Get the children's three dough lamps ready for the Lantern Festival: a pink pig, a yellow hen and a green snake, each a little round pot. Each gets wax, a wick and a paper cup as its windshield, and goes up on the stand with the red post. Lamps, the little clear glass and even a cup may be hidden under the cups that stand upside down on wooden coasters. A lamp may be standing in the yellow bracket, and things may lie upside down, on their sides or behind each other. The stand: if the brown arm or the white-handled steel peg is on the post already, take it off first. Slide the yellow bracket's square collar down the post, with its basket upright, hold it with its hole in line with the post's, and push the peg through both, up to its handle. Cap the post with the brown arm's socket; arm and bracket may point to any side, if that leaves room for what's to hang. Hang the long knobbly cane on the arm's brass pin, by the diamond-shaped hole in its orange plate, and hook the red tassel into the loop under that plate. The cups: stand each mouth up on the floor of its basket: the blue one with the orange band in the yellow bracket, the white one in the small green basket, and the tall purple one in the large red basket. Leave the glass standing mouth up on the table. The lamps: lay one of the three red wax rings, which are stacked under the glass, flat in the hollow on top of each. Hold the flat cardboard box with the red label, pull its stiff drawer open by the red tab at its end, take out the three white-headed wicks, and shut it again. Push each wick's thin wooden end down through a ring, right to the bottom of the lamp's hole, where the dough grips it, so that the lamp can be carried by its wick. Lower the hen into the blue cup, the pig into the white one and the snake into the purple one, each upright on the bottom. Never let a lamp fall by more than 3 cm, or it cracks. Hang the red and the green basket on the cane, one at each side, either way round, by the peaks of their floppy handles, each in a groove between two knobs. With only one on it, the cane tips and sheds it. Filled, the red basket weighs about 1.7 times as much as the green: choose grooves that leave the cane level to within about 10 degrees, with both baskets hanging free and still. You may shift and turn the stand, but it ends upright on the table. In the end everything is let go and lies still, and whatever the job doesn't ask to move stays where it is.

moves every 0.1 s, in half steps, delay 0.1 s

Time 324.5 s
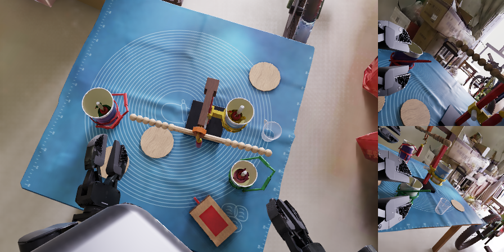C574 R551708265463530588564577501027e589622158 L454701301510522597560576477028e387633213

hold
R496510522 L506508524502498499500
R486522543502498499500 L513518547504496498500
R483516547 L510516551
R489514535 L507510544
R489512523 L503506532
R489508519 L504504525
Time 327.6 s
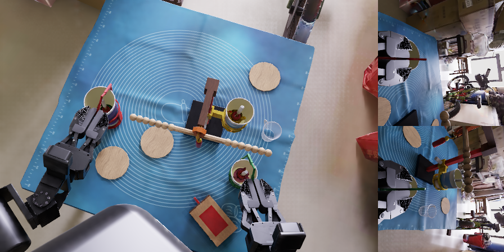C574 R537706276494546588600508502004e586629162 L444698318530533590593510465004e375623218

R490480498499500485497e494502492 L481484503494498483497
R502464499 L491474500495500491497
R521452505502510499497 L506458495
R531454509502520499497 L513448491
R538452512500528500497 L528452476
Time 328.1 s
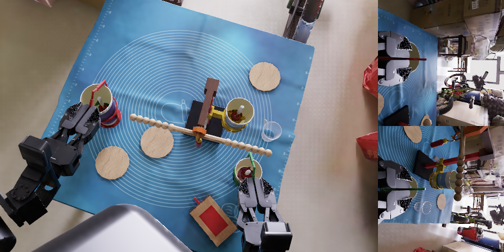C574 R539699276504547588600500495004e585628162 L443690318532534588594501466004e372618217

R546448515500532500497 L539460467499502498497
R538442517503528501497 L550466457499504498497
R527442513504524503497 L554468452e508494471
R515438508503514501497 L551470456499504498496e511498469
R505434504 L545472461
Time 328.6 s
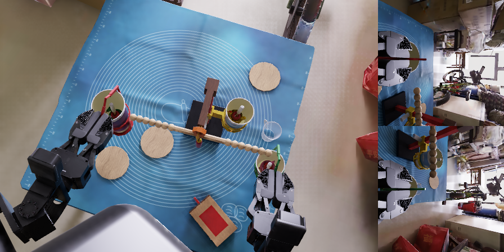C574 R548688279523548585596500473004e585629162 L454682309534534588593501464005e372615213

R503442505 L535478471500502500497
R502452508e504492494 L527484475
R502472504e498498492 L513492486
R503488501 L506496495
hold
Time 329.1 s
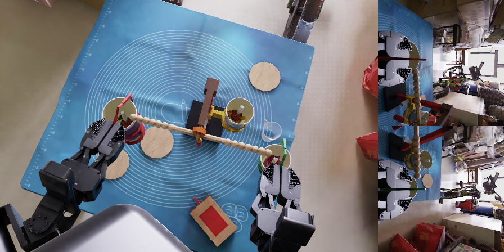C574 R548678279524547585596500473004e587627161 L460678304535534587593501462005e373615210

hold
hold
hold
hold
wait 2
R494494501 L514504493
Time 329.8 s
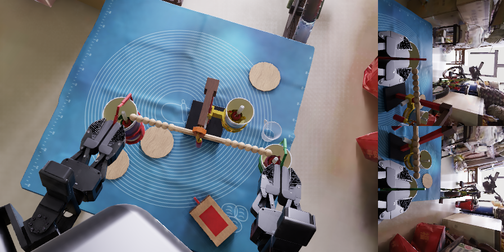C574 R548678279524547585596500472004e586627161 L461678304535534587593501462005e373615210

R487490502 L528510485
R479490504 L540506486
R476492506 L544502489
R475496508 L546498490
R475498508 L548496489
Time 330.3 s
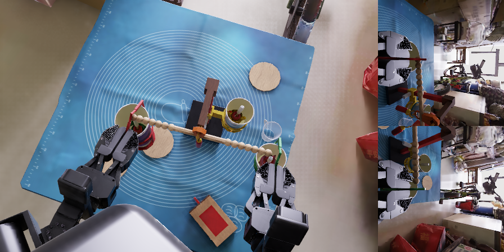C574 R544676280524547585596500472004e584630162 L470679300535534587593501462005e378620208

R477500507 L548496489
R479502506 L549494491
R483504506 L546494492
R488504506 L541496492
R495508503 L529502494e525516487
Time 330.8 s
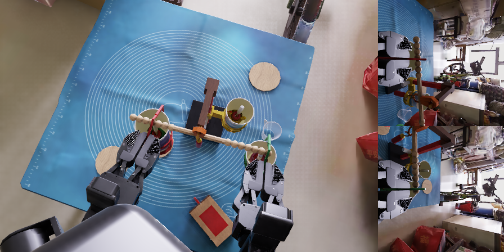C574 R539676281524547585596500472004e581633164 L480679297535534587593501463005e384626206

R498510501 L519512497e519512488
R498508501 L509510500
R496504502 L503504501
hold
hold
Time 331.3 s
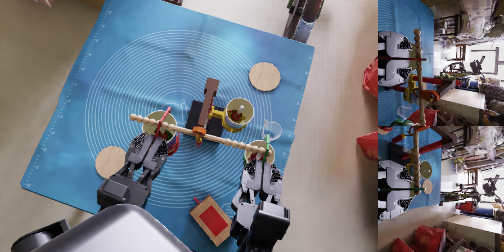C574 R539678282524547585596500472004e580634164 L483680296535534587593501463005e388629205

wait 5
R500502500 L501502502
R499506498 L501506502
R499508498 L502508499
R497510499 L502510499
R499508498 L502506499
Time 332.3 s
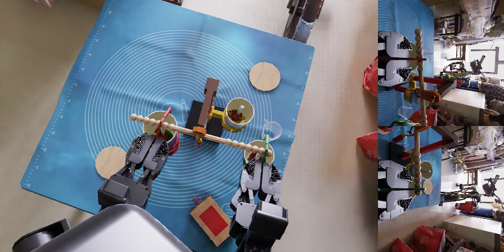C574 R539679282524547585596500472004e580634164 L483681296535534587593501462005e388629205

R498504496
R498502496
R498502496
hold
hold
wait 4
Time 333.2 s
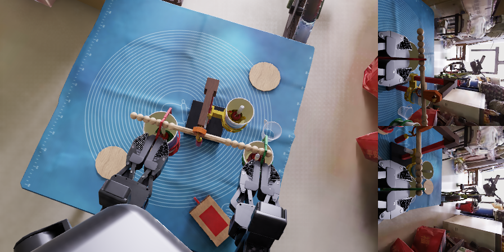C574 R538679282524547585596500472004e580635164 L483682296535534587593501462005e388629205

R500500500501500502520 L500500500500502500520
R500500500500500500520 L500500500500502500521
R502502499500500500517 L498500501500500500516
R503500501500500500508 L498500501500500500507
hold
hold
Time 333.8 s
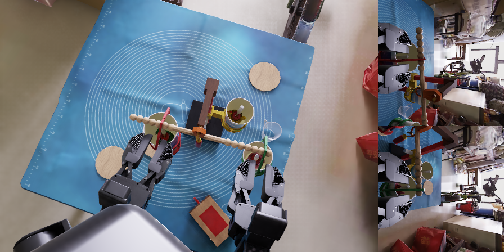C574 R538679282524547585596501472023e580634164 L483682296536534587592501462023e388629205

hold
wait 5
R494490480 L494492480
R489478461 L487482462
R489484443504492500500 L472486458502506499500
R495490437511482499500 L458490466505514497500
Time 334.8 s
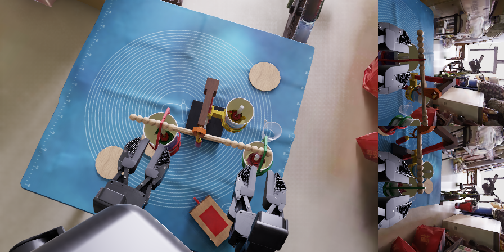C574 R538675276523544587597501474023e583629160 L481678291538532587592500460023e383624205

R505506430513476498500 L442496478507522496500
R511512429517472498500 L433504483509526495500
R512518440512476496500 L443506489508520498500
R510520454507484496500 L457508491504514500500
R502508479504492500500 L479502495503508501500
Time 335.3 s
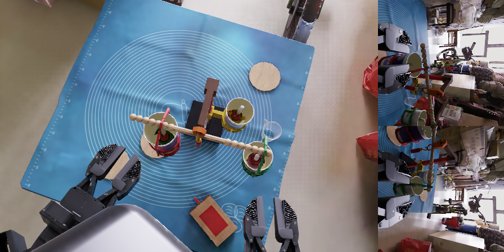C574 R540675263506532595600500494023e592614153 L469677288553524581584499445023e371613212

R501510488 L490506498e499494494
R497502495 L498502496e503498489
R497502495 L497502499
R496504497
R496504497
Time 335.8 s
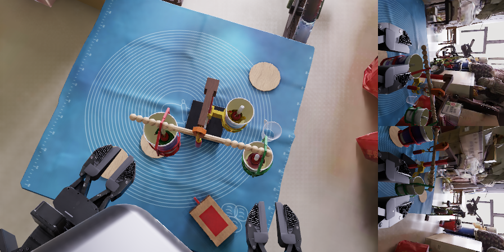C574 R541676261504531595600500496023e593612152 L467677287555524580582500443023e370611213

R496502497
R496502497
R496502497
R496502497
R496502497
R498502496
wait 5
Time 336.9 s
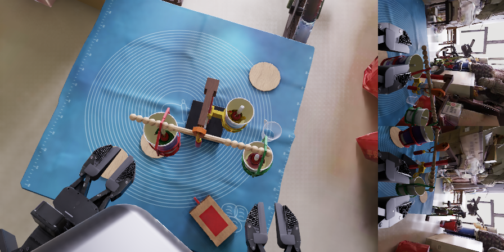C574 R540676261504531595600500496023e592612152 L467677287555524580582500443023e370611213

hold
hold
hold
hold
hold
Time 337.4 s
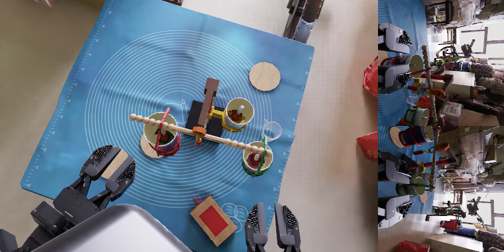C574 R540676261504531595600500496023e592612152 L467677287555524580582500443023e370611213

hold
hold
hold
hold
hold
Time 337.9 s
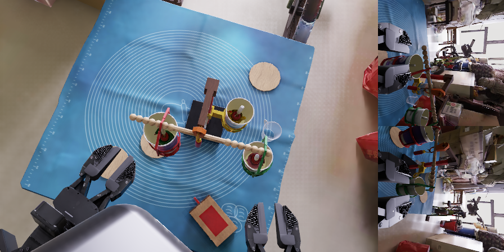C574 R540676261504531595600500496023e592612152 L467677287555524580582500443023e370611213

hold
hold
hold
hold
hold
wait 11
done
